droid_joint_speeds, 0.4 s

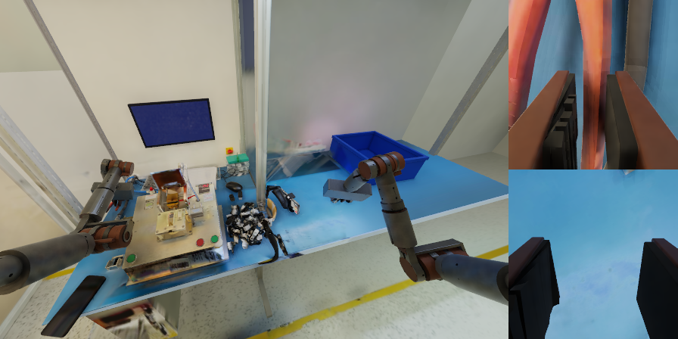R joints -56 73 88 -111 8 117 26, 689 -343 154, 49 -11 -87, -22 -98 0, 32. L joints -136 -75 75 -53 19 88 -7, 769 712 57, 18 38 -91, 33 -89 -31, 10. Torso joints 570. Base. Head 0 34. Camera 143 2 684, 82 1 -57, 1 -100 -2

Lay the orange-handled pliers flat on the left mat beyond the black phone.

[0.00, 0.00, 0.00, 0.00, 0.00, 0.00, 0.00, 0.56, 0.06, -0.12, 0.03, -0.65, -0.04, 0.44, 0.50, 1.00, 0.000, 0.000, 0.000, 0.000, 0.00, 0.00]
